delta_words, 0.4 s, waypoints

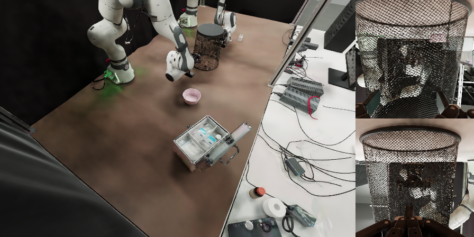R 166 633 1039, 62 0 79, -79 -1 62, 0. L 296 629 1208, -61 0 -79, 79 1 -61, 88. Camera 768, 1 82 58, 100 -1 0

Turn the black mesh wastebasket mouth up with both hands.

R right 7 up 16 away 13 ccw 1 open 1 L left 10 up 19 near 12 tipaway 0 close 1
